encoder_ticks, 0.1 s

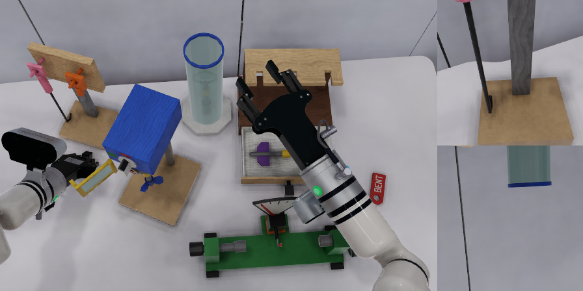R joints 10 104 50 97 71 24 -43, 466 -54 351, 87 47 17, -48 88 0, 44. L joints -46 -85 -9 -44 -34 -9 120, 511 266 26, 63 -26 -74, -38 -93 0, 0. Camera 133 33 914, 39 -4 -92, -9 -100 0
2163,3237,2619,3157,2856,2318,1564,44,1529,1080,1944,1551,1660,1944,3409,0

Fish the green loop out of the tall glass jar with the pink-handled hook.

2163,3237,2619,3157,2856,2318,1564,45,1490,1014,2017,1677,1657,1874,3342,0
